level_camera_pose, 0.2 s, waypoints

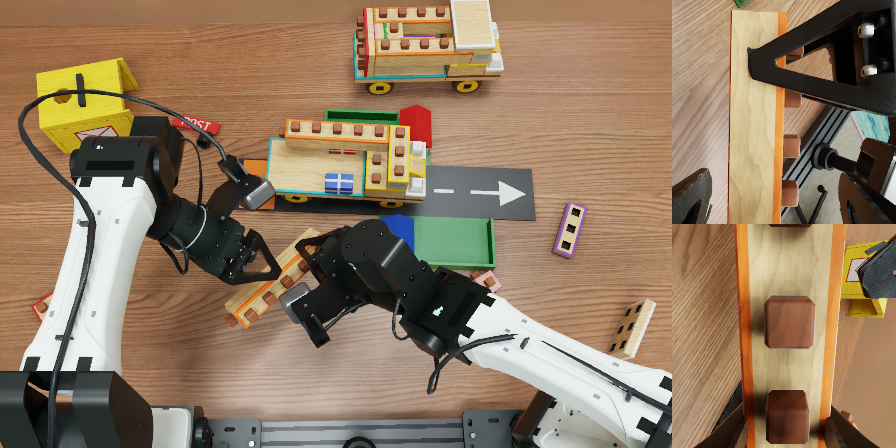R -33 742 224, -67 60 44, -40 -79 47, 31. L -94 698 199, 66 74 -16, 59 -63 -50, 65. Camera 908, 1 94 34, 100 -1 0
R492685306433560544460421547031 L477675300566574484559437450065

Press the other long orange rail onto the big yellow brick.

R492685307432560543461421547018 L469674302565576491564439454065
